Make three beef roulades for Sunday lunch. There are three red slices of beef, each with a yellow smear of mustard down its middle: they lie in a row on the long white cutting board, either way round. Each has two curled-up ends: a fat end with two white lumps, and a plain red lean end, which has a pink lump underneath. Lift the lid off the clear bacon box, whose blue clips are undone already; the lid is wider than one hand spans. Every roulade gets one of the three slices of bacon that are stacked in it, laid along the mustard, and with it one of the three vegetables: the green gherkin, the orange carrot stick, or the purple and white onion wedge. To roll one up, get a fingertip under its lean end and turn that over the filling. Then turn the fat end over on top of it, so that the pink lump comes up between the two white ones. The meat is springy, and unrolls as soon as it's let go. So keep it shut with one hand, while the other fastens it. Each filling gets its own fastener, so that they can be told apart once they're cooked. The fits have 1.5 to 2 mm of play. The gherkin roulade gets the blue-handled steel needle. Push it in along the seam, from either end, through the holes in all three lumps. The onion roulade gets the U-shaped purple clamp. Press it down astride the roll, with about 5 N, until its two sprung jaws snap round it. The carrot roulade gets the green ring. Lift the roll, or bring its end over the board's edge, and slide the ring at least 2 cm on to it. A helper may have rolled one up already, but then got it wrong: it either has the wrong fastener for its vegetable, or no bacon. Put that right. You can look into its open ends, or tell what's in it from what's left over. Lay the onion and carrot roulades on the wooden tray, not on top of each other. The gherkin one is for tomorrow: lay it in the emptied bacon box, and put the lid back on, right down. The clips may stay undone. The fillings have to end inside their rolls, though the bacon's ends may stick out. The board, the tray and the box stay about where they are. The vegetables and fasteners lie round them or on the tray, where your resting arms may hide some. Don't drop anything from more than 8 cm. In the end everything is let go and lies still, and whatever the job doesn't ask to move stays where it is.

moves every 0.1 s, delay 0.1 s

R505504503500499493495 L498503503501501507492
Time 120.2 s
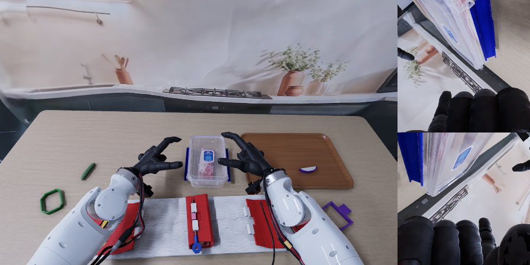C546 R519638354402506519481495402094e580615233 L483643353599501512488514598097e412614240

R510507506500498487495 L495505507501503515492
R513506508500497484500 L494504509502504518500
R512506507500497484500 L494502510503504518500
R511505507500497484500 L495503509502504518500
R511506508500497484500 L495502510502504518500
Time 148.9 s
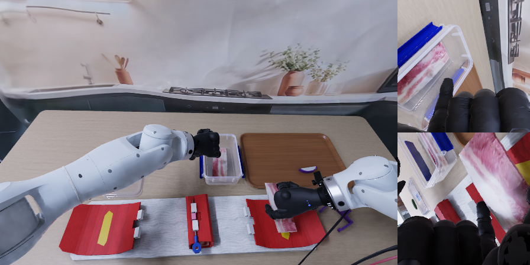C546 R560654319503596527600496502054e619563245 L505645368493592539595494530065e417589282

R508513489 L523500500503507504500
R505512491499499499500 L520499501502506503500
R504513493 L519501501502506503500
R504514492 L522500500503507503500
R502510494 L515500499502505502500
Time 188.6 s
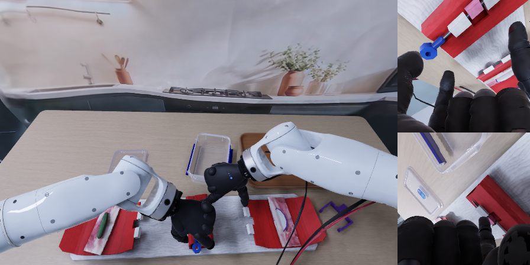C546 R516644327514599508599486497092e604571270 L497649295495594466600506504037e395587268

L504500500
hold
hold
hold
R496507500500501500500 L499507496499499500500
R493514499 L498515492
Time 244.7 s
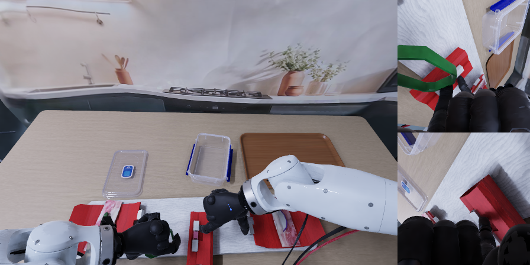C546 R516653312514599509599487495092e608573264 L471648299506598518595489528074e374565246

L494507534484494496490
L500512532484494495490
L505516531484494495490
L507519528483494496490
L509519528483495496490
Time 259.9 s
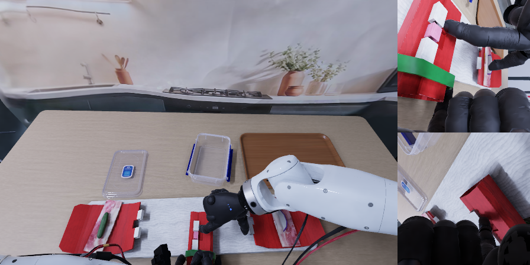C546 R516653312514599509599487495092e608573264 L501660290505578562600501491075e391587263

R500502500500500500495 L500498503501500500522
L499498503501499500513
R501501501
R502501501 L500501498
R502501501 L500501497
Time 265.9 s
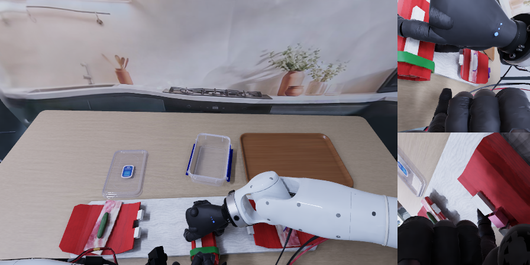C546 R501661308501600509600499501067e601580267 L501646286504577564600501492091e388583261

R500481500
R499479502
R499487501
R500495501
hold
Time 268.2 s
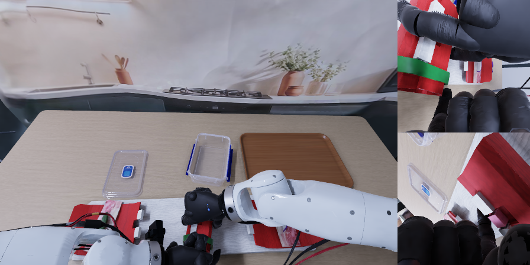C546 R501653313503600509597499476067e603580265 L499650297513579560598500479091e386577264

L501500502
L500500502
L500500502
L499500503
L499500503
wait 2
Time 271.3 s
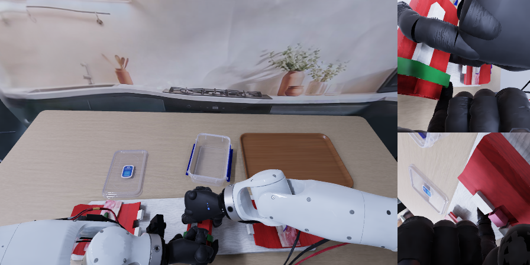C546 R501653314503599509597499475066e603580265 L500650299515581557598498478075e387577265

L500497505
L500497505
L500497505
L500497505
L500497505
L500497505
L500497505
L500497505
L500497505
L500497505502499500523
L500497505502499500523
L500498503501500500513
R502500504 L500501498
R502500504 L500501498
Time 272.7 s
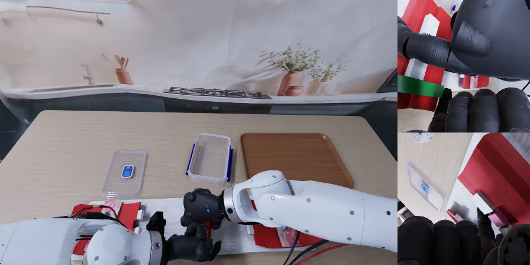C546 R500653312503600508597499477066e603580265 L499649301514579559598498479092e386576265

R501500503 L500501498
R501500503 L500501498
R501500503 L500501498
R501499503
R501499503 L499488490
R501499502 L498476483
R509490508500506500490 L497468479
R517481513500511500490 L496468479
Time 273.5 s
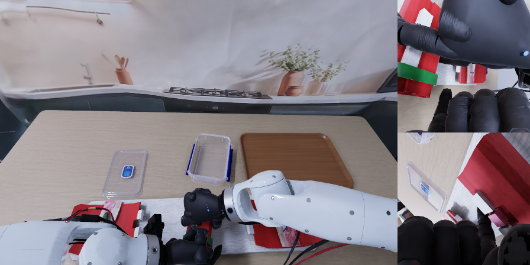C546 R501653312503600508597499475066e604580264 L499643296514580559598498478092e384574263

R524476518501514500490 L498480487
R526477518502514500490 L499493495
R528483520502514499490
R530488521501515499490
R531493522501515500490 L502502504498498501500
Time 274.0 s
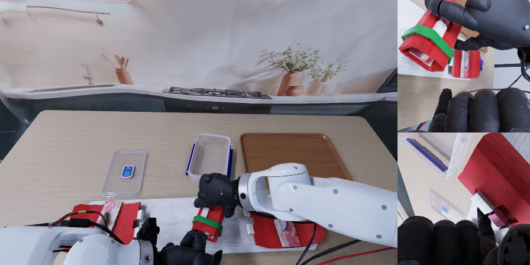C546 R514644321506600506587498451066e610575259 L498637292515579559598498478092e382572261

R532496521501514500490 L504505509495497502500
R533499520500514500490 L508505513494496502500
R533499521501515499490 L508505515495496502500
R533499521501515499490 L509505515495496501500
R532499520500514500490 L508506515494496502500
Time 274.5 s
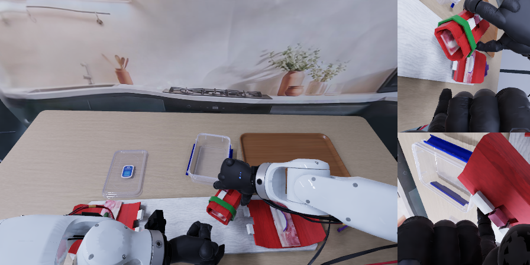C546 R528643330507600505573499431066e613572255 L501640297508586551599500486092e386574266

R534499521501514500490 L508506515494496502500
R534498522501515499490 L509505516495496502500
R534498521500515499490 L508506516495495502500
R533498521501515499490 L509505515494496502500
R534498521501515499490 L509506515494496502500
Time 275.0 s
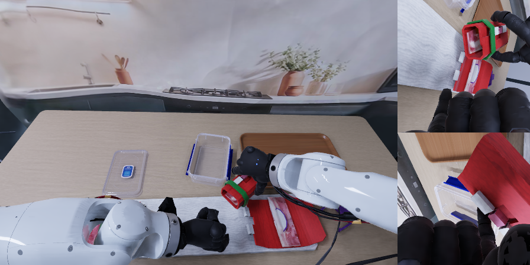C546 R542643338508600503555499417066e615571252 L504643303501591542600502493092e391577271

R533499520500515500490 L509505515494496501500
R534498521501515500490e500504497 L508506515494495501500
R534498521501515499490e499505498 L508506515494495502500
R532502520500515500490 L509506515494496502500
R530504519500515500490 L509506514494496502500
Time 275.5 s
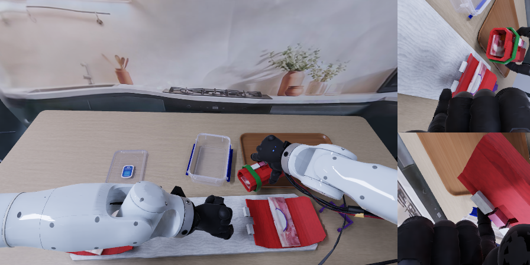C546 R558643347509600501532498405066e615572252 L507647310495595531600505500092e398579276

R530508519501516499490 L508506515494496502500
R529513518501516500490 L509506515494496502500
R525519515500515500490 L509506516494495502500
R524521514500515500490 L509505515494495502500
R514513509500509500490 L506502509497497501500
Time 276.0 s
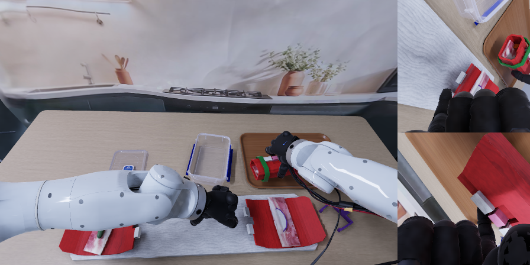C546 R572651356509600499503499400066e611576255 L511651317489598517599510508092e406581281

R512512507500507500490 L505502508497498501500
R512512508501508500490 L505503507496498501500
R513514507500508500490 L505503509497498501500e510506502
R509510505500506500490 L505502506498498500500
R506508503500503500490 L504502504497498500500
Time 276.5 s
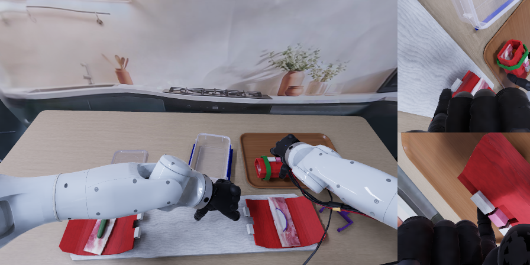C546 R577657358509600498493499400066e608580257 L513652321487598513599512511092e410582282

R503508502 L504502503497498501500
R503508502500501499490 L503502504
R502507501 L503501504498499500500
R502507501 L503501504
R502507501 L503501504498499500500
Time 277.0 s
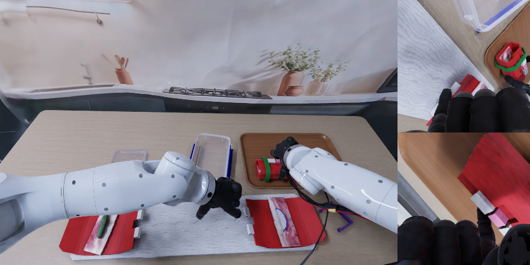C546 R578661359509600498491499400066e607582258 L514653323485599508598514513092e413584283

R502506501 L503501502
R502504501 L502500502
R502502500 L502499500
R502501499
R502501499
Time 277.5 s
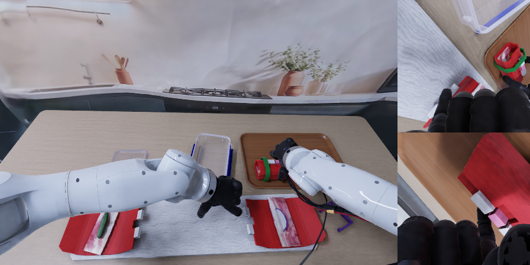C546 R578663360509600498491499400066e606582259 L514654323485599507598514513092e414584283

R502501499
R503501499
R503501499
R502501499
R502501499
R502501499
R502501499
R502501499
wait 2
R501500500500501500533
R501499500500501500533
R500498501500500500520
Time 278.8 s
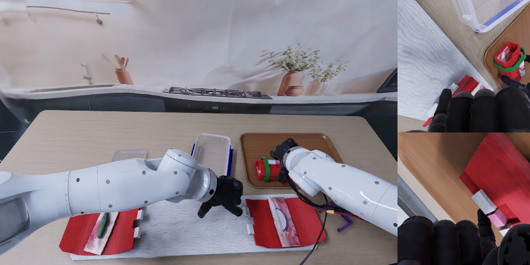C546 R578663359509600498490499401081e606582258 L515654323485599507598514513092e414584284

R499497501
R498485501
R497472502
R501461501502495501500
R506456499502491500500
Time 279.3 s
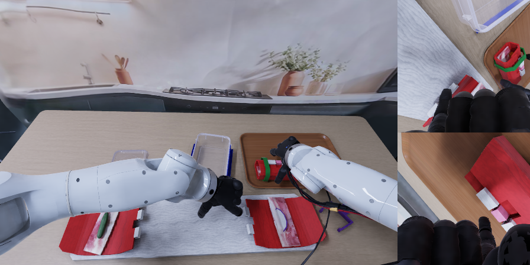C546 R578656358509600497492498400091e609578256 L515654323485599507598514513092e414584284

R515468493501486499500
R518481489501482499500
R523492483500481498500
R523497481500481497500
R521498481499481497500
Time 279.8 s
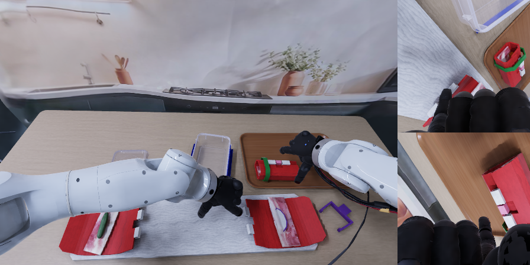C546 R586647352512599500520498402092e617568247 L515654323485599507598514513092e414584284

R520498482499481498500
R521497483499481498500
R521498484499481498500
R520497485500481498500
R519497486500481498500
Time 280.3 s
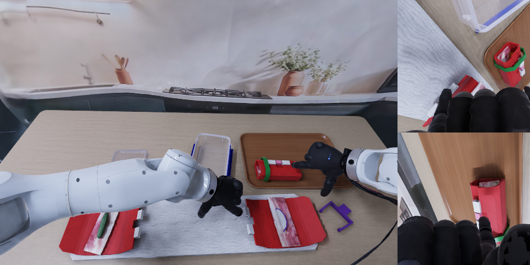C546 R595647343516599504553495416092e621561240 L515654323485599507598514513092e414584284

R517497485499481498500
R516496486499481498500
R515496487500482499500
R514496488500482499500
R513498488500481498500
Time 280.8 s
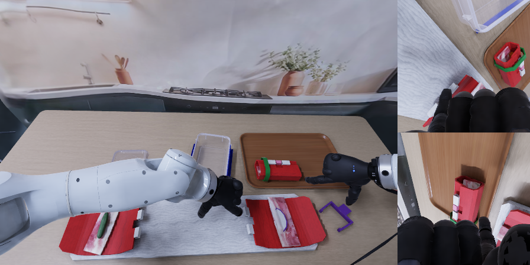C546 R603646334518598508579491440092e621559238 L515654323485599507598514513092e414584284

R511499490500481498500
R507504492499482499500
R504507495500484499500
R501506498500488500500
R500506499500491500500
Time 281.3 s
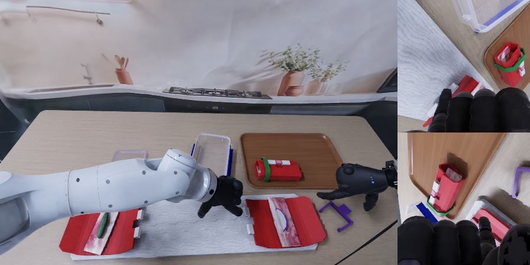C546 R609648328518598512594487467092e620561242 L515654323485599507598514513092e414584284

R499505500500492500500
R498505499500493500500
R498505500500493500500
R498505499500493500500
R498504500500494500500
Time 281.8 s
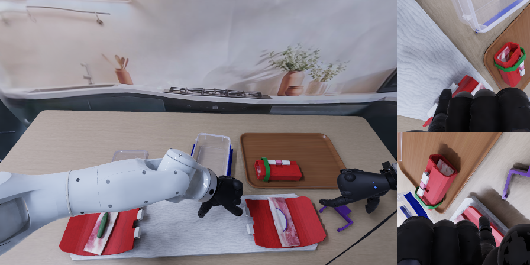C546 R610652327518597514597485480092e619564246 L515654323485599507598514513092e414584284

R498502501500496501500
R497500502
R497499502
R497498502
R497498502
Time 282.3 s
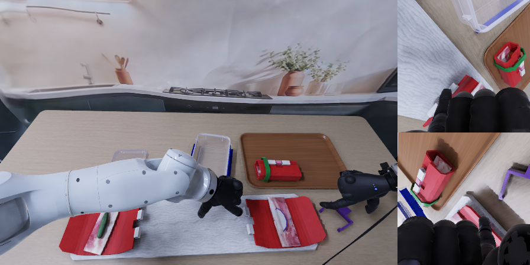C546 R610653327517597515598485484092e618565248 L515654323485599507598514513092e414584284

R497499502
R496499502
R496499501
R497498501
R497498501
R497499501
R497499502
R498499501
R497508502 L500504500
R495518502 L501507500
R494523501 L501511499
R494523500 L501514499
R494514501 L501515499
R493506500 L501515499
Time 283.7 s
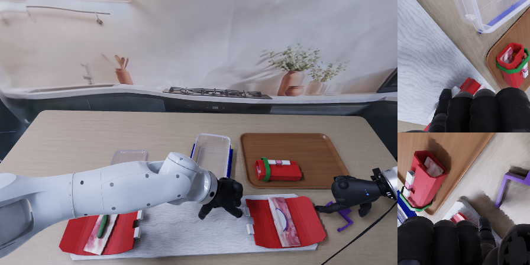C546 R609662327517597515598485484092e616569250 L515658324485599507598514513092e415585283

R491497501 L500514498
R489492501 L500513499
R488488501 L500509499
R486487501 L501506499
R483487502 L502503499
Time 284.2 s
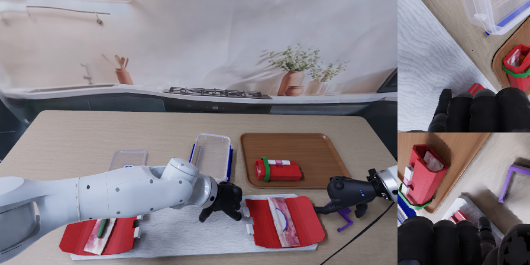C546 R605660326517597514598485484092e617568249 L516662324485599507598514513092e417587283

R481487502 L502502499
R479487504 L504497499
R479488506 L506492500
R477488509 L509489500
R476488511 L510487501
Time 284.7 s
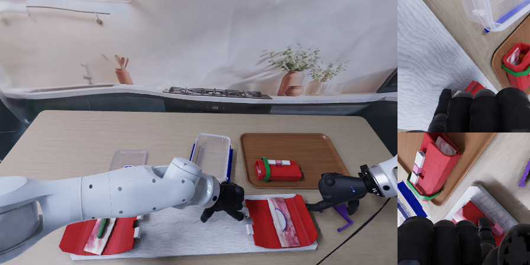C546 R597656327517598514598485484092e618565247 L517661323485599507598514514092e418587283

R474488512 L512488500
R472489513 L515487500
R472492512 L518488500
R474496510 L519489501
R478500508 L519490502
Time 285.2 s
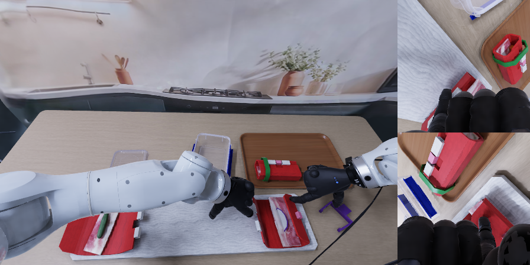C546 R587653332517597514598485484092e618566249 L524655324485599507598514513092e423586285

R480503506 L520491502
R487502504 L521491501
R492501501 L522491501
R495500501 L523494502
R496500501 L522496502
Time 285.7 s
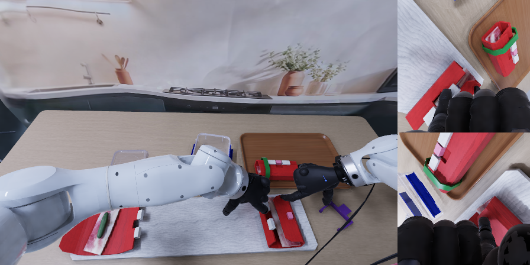C546 R581654333517597515598486484092e617567250 L534651324485599507598514513092e431586288

R497500501 L520499501
R497500501 L519500501
R499499501 L519502501
R501498501 L518504501
R504495501 L516506501
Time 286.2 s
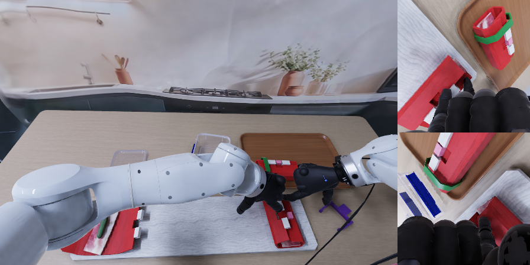C546 R581654333517598515598486484092e617567250 L544651325485599507598514513092e440586288

R507492501 L513507501
R511486502 L508506500
R512483503 L504505500
R510485503 L502504500
R507486502 L500503499
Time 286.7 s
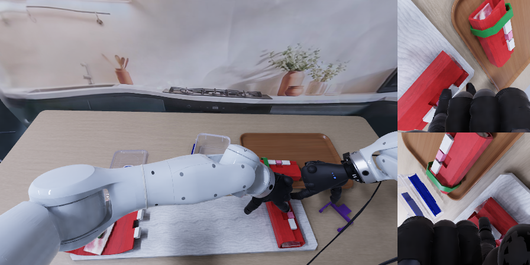C546 R586650333517598514598485485092e617565249 L548652325485599507598514513092e446586288

R505487501 L500503499
R503487501 L500502499
R502489500 L500502499
R502490500 L500502500
R502490501 L500502500
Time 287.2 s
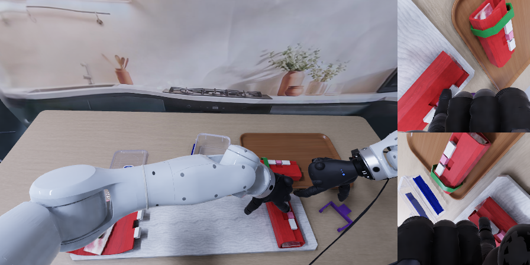C546 R589645332517598514598485484092e618563248 L548653325485599507598514513092e446586288

R501489501 L499502499
R501491501 L499502499
R500494501 L499502499
R498496502 L499502500
R498496502 L499502500
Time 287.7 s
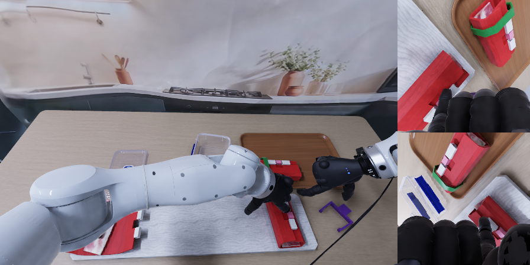C546 R590643332517598514598485484092e619562247 L549653325486599507598513513092e446586288

R497496502 L499502500
R497496502 L499502500
R498497502 L499502500
R498497502 L499502500
R498497502
R498497502
R498497502
R498497502
R498497502
R499498501
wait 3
R508504499498508502491
R517508497496515505491
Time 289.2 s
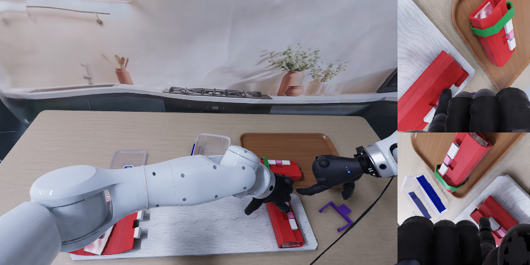C546 R590642333516598514598487483091e619562246 L549653325486599507598513513092e446586288

R525513494494518505481
R526514493493519504481
R525513493493518504481
R525513493494518505485
R525513493494518505492
